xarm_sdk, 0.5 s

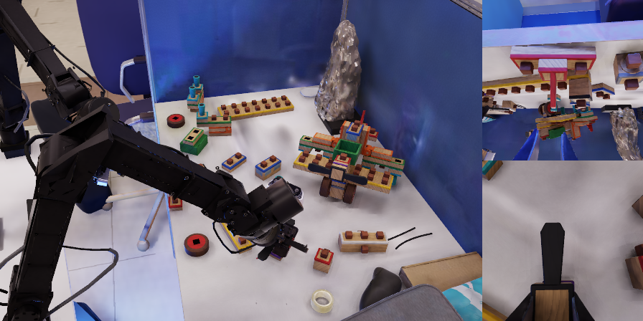R 472 -288 49, 52 33 -79, 53 -85 -1, 31. L 292 -30 102, 68 -20 -70, 28 96 0, 19. Camera 161 -819 740, 31 71 -63, 92 -40 0
right.set_servo_cartesian([472.5, -287.6, 48.6, -179.6, -37.6, 31.8])
right.set_gripper_position(297)
left.set_servo_cartesian([292.4, -30.1, 102.0, 179.9, 45.5, 163.5])
left.set_gripper_position(188)

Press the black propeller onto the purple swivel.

right.set_servo_cartesian([474.1, -289.9, 46.3, -179.9, -37.4, 31.2])
right.set_gripper_position(4)
left.set_servo_cartesian([292.4, -30.1, 102.1, 179.9, 45.6, 163.5])
left.set_gripper_position(198)
